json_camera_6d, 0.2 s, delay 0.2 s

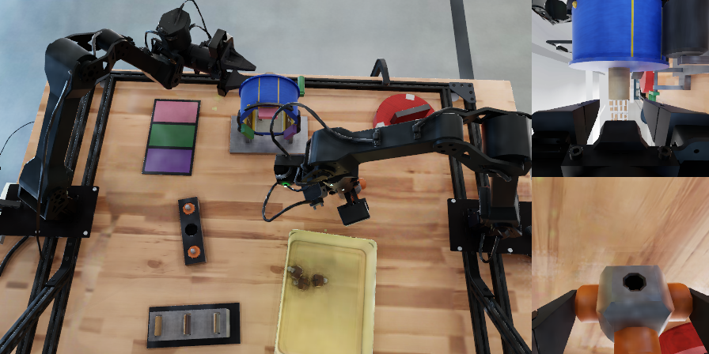R 181 21 858, 33 20 92, -29 -91 30, 76. L -34 -232 887, 93 33 -14, 1 37 93, 49. Camera 863, -1 -37 -93
{"right": {"position": [0.181, 0.021, 0.858], "rotation": [-0.899, 0.363, 0.246, -0.286, -0.910, 0.300], "gripper": 0.076}, "left": {"position": [-0.034, -0.232, 0.887], "rotation": [-0.362, 0.866, -0.344, 0.009, 0.372, 0.928], "gripper": 0.049}}

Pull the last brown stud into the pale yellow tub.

{"right": {"position": [0.199, 0.017, 0.862], "rotation": [-0.856, 0.424, 0.295, -0.326, -0.887, 0.327], "gripper": 0.035}, "left": {"position": [-0.034, -0.232, 0.887], "rotation": [-0.362, 0.866, -0.344, 0.009, 0.372, 0.928], "gripper": 0.050}}
